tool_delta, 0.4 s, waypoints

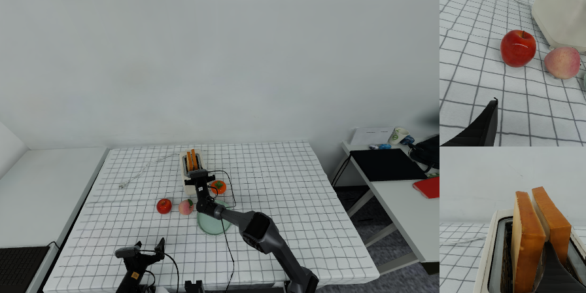R -133 754 580, -23 11 97, 97 5 23, 29. L -307 816 255, 9 41 91, 97 -26 3, 100. Camera 942, -2 72 70, 100 3 0

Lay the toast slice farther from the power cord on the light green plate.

R496494499501498499501 L500500500
